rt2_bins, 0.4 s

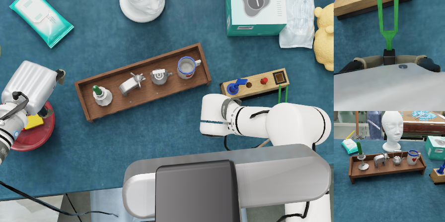R 294 -345 114, 19 4 -98, -11 -99 -6, 17, tips -6 78 129, -6 121 135, -13 89 82, -31 89 77, -50 95 73. L 403 220 284, -4 -10 -99, 91 -42 1, 61, tips -6 53 131, -6 134 139, 6 83 82, 24 84 76, 43 90 74. Camera 210 -16 1111, 15 -2 -99, -12 -99 0

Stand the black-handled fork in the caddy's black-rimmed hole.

0 163 119 150 125 73 137 255 128 128 128 128 128 128 128 128 128 128 128 128 128 128 128 128 128 128 128 128 128 79 128 128 128 128 128 128 128 128 128 128 128 128 128 128 128
